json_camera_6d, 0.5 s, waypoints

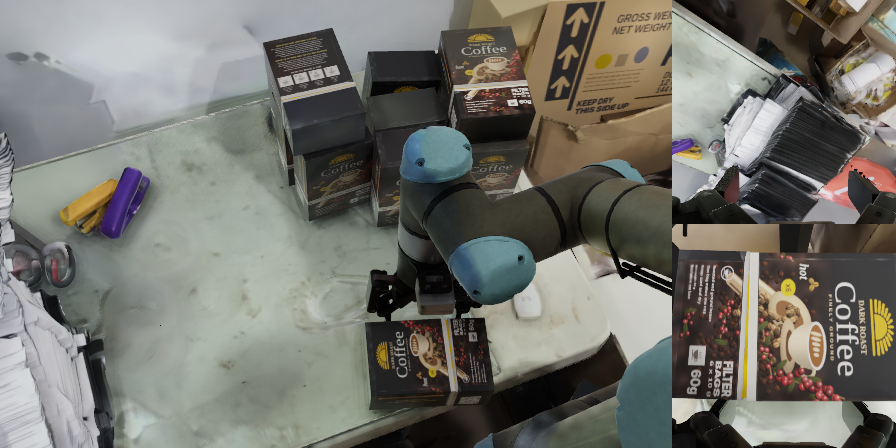R 116 135 1063, 2 68 74, -100 4 -2, 88. L -236 229 538, -41 18 89, -58 70 -41, 88. Camera 1007, 0 -51 -86
{"right": {"position": [0.116, 0.135, 1.063], "rotation": [0.044, 0.734, -0.678, -0.999, 0.043, -0.018], "gripper": 0.088}, "left": {"position": [-0.236, 0.229, 0.538], "rotation": [0.701, 0.689, 0.186, -0.583, 0.703, -0.408], "gripper": 0.088}}

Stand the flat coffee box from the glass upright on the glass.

{"right": {"position": [0.116, 0.136, 1.043], "rotation": [0.043, 0.733, -0.679, -0.999, 0.042, -0.018], "gripper": 0.088}, "left": {"position": [-0.236, 0.229, 0.538], "rotation": [0.701, 0.689, 0.186, -0.583, 0.703, -0.408], "gripper": 0.088}}
